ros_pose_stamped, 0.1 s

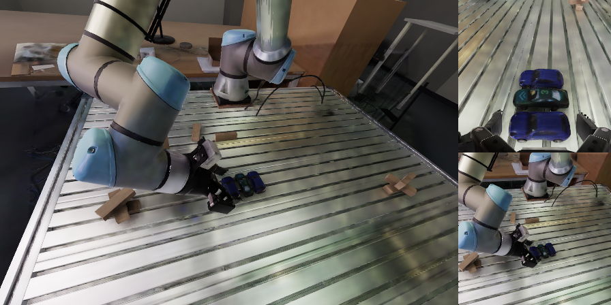R 450 -140 14, -9 76 -65, 99 11 -1, 88. Camera 688 -270 415, -64 29 -72, 29 95 12
pose: {position: {x: 0.4503, y: -0.1401, z: 0.0141}, orientation: {x: -0.606, y: -0.675, z: -0.278, w: 0.316}}
gripper: {position: 0.0876}

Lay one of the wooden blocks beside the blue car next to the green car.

pose: {position: {x: 0.4488, y: -0.1415, z: 0.0358}, orientation: {x: -0.595, y: -0.685, z: -0.274, w: 0.320}}
gripper: {position: 0.0836}
